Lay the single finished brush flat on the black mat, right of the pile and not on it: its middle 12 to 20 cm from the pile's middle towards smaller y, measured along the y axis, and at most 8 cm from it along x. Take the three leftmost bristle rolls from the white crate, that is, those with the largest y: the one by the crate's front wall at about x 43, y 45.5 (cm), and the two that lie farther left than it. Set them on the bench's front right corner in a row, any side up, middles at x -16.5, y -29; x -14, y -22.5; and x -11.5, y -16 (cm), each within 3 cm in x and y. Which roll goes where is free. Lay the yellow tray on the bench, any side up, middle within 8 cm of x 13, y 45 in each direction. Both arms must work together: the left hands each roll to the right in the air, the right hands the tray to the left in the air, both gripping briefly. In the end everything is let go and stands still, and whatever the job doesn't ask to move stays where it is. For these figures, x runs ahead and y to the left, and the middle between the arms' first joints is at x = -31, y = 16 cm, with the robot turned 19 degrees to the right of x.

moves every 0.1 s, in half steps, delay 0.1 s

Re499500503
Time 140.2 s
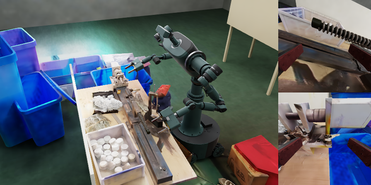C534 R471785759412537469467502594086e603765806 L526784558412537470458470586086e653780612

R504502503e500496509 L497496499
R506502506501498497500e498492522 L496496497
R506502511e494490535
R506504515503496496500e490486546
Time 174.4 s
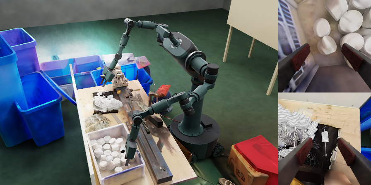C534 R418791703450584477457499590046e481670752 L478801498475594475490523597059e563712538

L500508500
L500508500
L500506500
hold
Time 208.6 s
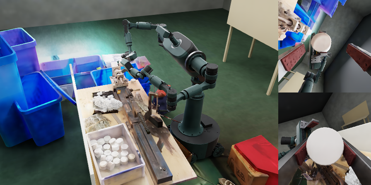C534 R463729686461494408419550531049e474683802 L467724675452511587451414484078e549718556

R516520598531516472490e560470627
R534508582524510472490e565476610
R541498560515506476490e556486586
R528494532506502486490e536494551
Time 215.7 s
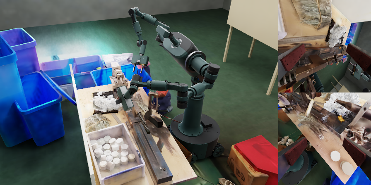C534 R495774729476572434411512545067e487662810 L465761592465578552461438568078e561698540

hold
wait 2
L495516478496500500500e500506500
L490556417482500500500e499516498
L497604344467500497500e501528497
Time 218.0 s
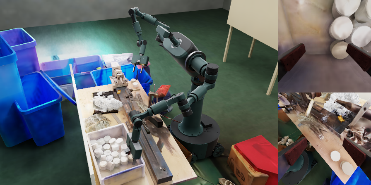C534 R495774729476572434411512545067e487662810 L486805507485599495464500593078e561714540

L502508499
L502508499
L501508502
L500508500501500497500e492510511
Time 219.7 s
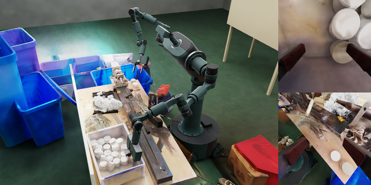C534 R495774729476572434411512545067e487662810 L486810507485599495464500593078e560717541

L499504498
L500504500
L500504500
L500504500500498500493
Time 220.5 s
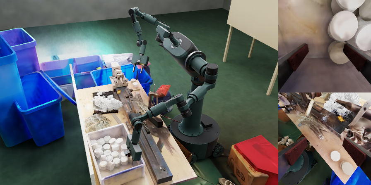C534 R495774729476572434411512545067e487662810 L486810508484599495463499593061e560718541

L502502499499500498485
L502502499500500500485
L502502499500500500485
L501502497500500500485
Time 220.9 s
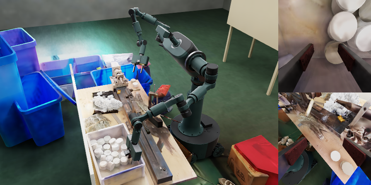C534 R495774729476572434411512545067e487662810 L485810508484599495463499593036e560718542

L501502497499500498485
L502502499499500498485
L503502501500502500485
L502500499500500500486
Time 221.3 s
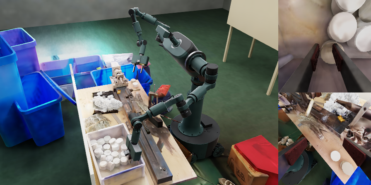C534 R495774729476572434411512545067e487662810 L485810508484599495464499593015e560718542

L501500497499500498491
L501502497
hold
hold
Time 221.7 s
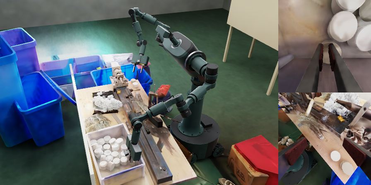C534 R495774729476572434411512545067e487662810 L485810508485599495464499593009e560718542

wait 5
L502492499
L502482499
L499484503502498499528
L495490507501498497528
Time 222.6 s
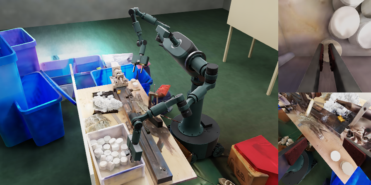C534 R495774729476572434411512545067e487662810 L487809508487599495464500593022e560717541

L496494509501498497514
L496494509
L497494506501500497500
L498494505e483508520
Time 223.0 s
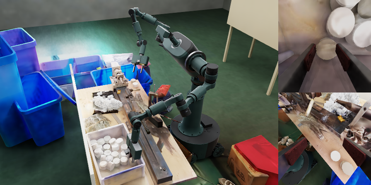C534 R495774729476572434411512545067e487662810 L486808509489599496463500593036e559717543

L497498508501498497500
L497496506e481508524
L496496505501500497500
L497502504501500497521e483508520
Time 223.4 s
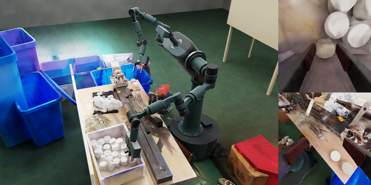C534 R495774729476572434411512545067e487662810 L486806510490599496463500593036e557717545

L498506501500498500521
L498504501501500502508
L498506501
L499508498e492516515
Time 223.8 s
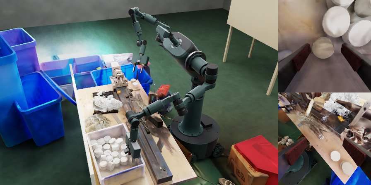C534 R495774729476572434411512545067e487662810 L486808511491600496463500593057e555719547

L499508498
L499506503
hold
hold
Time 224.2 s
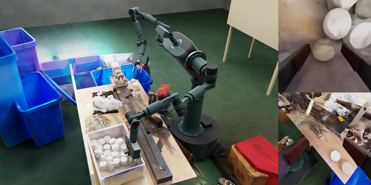C534 R495774729476572434411512545067e487662810 L485809511490599496463500593057e554721549

hold
L500496500493500495500
L499494498486498491500
L496494497485498492500
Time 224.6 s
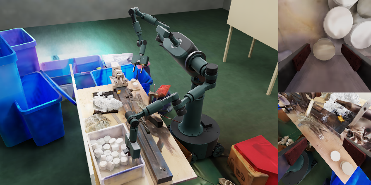C534 R495774729476572434411512545067e487662810 L486809511494599492462505592057e553721550

L497494499484498491500
L497496499490500494500
Le503496496
Le507492487
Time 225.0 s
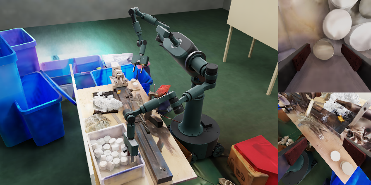C534 R495774729476572434411512545067e487662810 L486809511499599484462514591057e550721554

Le507496487
Le510500488
Le510500488
Le510498488
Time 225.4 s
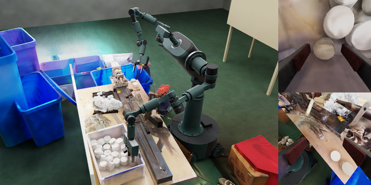C534 R495774729476572434411512545067e487662810 L486809511499599484462514591057e550720554

Le510500488
Le510500488
Le510500488
L499500498502500504500e509488482
L500500496505500504500e513490477
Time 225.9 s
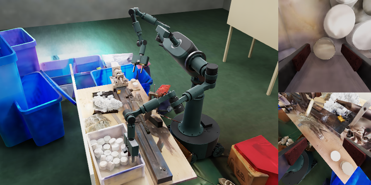C534 R495774729476572434411512545067e487662810 L486809511497599485462512592057e551720554

L500502496
L502508499504500503500
L503510501e509498484
L502508499
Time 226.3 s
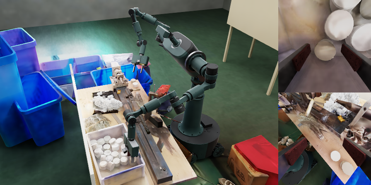C534 R495774729476572434411512545067e487662810 L485809510496599487462510592057e552719552

L502508499502500504500
L502508499e510498485
L501506497e502508499
L504510500
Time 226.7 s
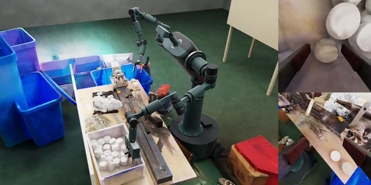C534 R495774729476572434411512545067e487662810 L485810510494599488462509592057e553720550

L501506502
L501508502e497504504
L501508502
L503508501
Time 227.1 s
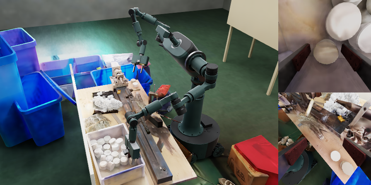C534 R495774729476572434411512545067e487662810 L486812510494599488462509592057e553721550

L501504502503500501493
L500500500503500501493e497502504
L500502500500498500485
L498500501500500500485
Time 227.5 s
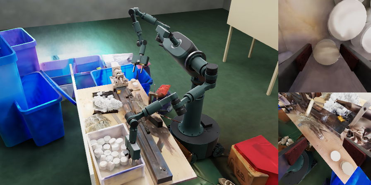C534 R495774729476572434411512545067e487662810 L486812509494599488462509592049e553721551

L499502503500500500485
L501502502500500500493
L500500500501500502493
L500500500501500502493
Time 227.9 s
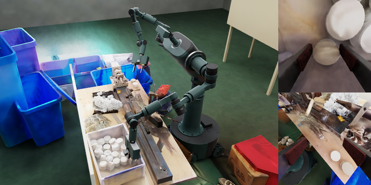C534 R495774729476572434411512545067e487662810 L486812510494599488462508592049e553721551

hold
hold
hold
L500500500500500500514
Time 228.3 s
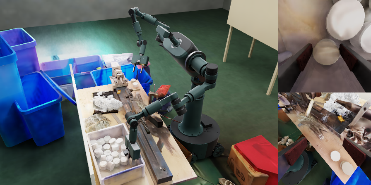C534 R495774729476572434411512545067e487662810 L486812510494599488462508592049e553720550

L500500500500500500508
hold
hold
hold
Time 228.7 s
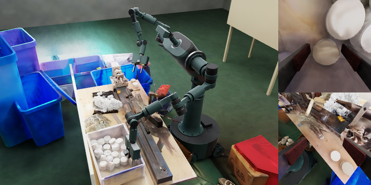C534 R495774729476572434411512545067e487662810 L486812510494599489462508592057e553721550

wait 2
L500502500
L503506501
L505508502501500497500
L504506500e494510510
Le501500497
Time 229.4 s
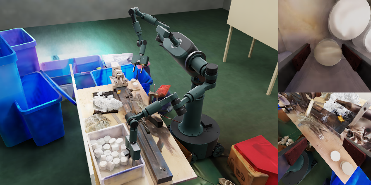C534 R495774729476572434411512545067e487662810 L487814510495599489462508592057e553722551

L500500500500500500493
L500500500500500500493
L500500500500500500485
L500500500500500500485
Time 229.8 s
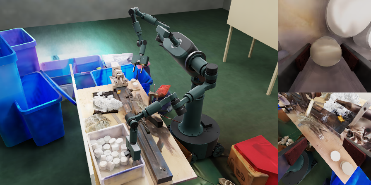C534 R495774729476572434411512545067e487662810 L487815510495599489462508592050e552722552

L500500500500500500485
L500500500500500500493
L500500500500500500493
L500500500500500500493
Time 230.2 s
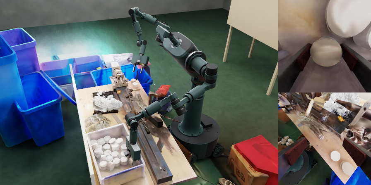C534 R495774729476572434411512545067e487662810 L487815510495599489462508592050e553722551

hold
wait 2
L501464493507488505490e515470472
L497380481523462517490e548416423
L491306475533450528490e577388403
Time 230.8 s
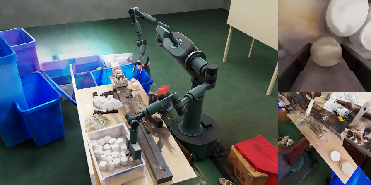C534 R495774729476572434411512545067e487662810 L488805510491600497450498586050e557716545

L491324482527464526490e574410425
L497416490511486512490e536462470
L499484498
hold
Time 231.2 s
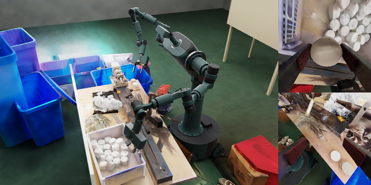C534 R495774729476572434411512545067e487662810 L486781507479598505438483576050e566703535

hold
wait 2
L485502524504502503490e498502501
L446502587515506510490e488508511
L407500676530512518490e475516522
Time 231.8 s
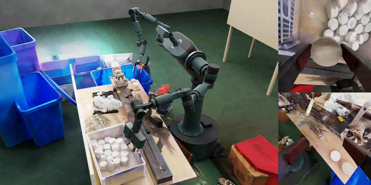C534 R495774729476572434411512545067e487662810 L481781515476597510440477576050e564704537

L384488760544518524490e464524535
L388466828559520526490e456532546
L443476704536512513490e473520530
L465456717541514510490e471524536
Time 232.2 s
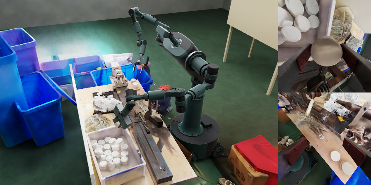C534 R495774729476572434411512545067e487662810 L460777570466583544455444570050e557709544

L468404834570518513490e461540555
L490432725546514505490e473528539
L514418703547514500490e476530540
L536354777573516498490e471542556
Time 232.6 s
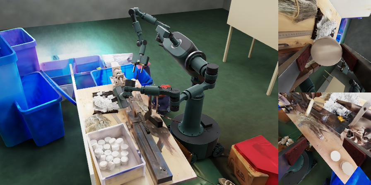C534 R495774729476572434411512545067e487662810 L458754632469550581465415539050e551716553

L535402678546514496490e481528537
L541404639540512495490e485526535
L559364663556514491490e484536542
L566374637551516489490e486532541
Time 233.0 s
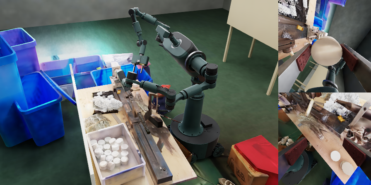C534 R495774729476572434411512545067e487662810 L468732665480521596463408512050e548722560

L536424569528508492490e494520523
L513472525510502497490e497508508
L502496504
hold
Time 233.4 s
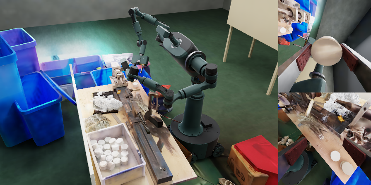C534 R495774729476572434411512545067e487662810 L472722673483509598460408502050e546725565

hold
hold
R493498495496500502500e499502503
R471492479489502506500e492508493
R445482456480502513500e481514481
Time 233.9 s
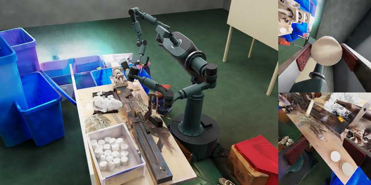C534 R492773727475569432412512545067e485664809 L472722673483509598460408502050e546725565

R430468435471502518500e472524469
R424452416459502517500e467532463
R427434400448498516500e461542457
R440418394439494512500e462550454
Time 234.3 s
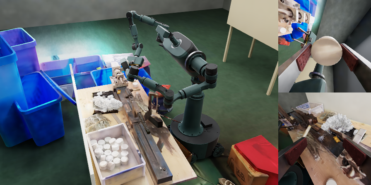C534 R476762710467541415410514542067e479670802 L472722673483509598460408502050e546725565

R460408394433488506500e463556452
R478400407433484501500e467560454
R495400426433480497500e470562457
R508408446437478492500e477564460
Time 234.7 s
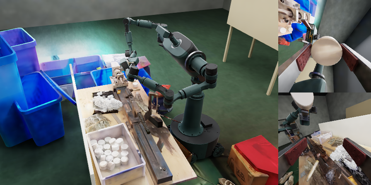C534 R471741690477493403407530520067e472682793 L472722673483509598460408502050e546725565

R513422464443478491500e482560466
R513438482453480493500e487552471
R510458493468484494500e492536481
R507476496482490496500e496522488
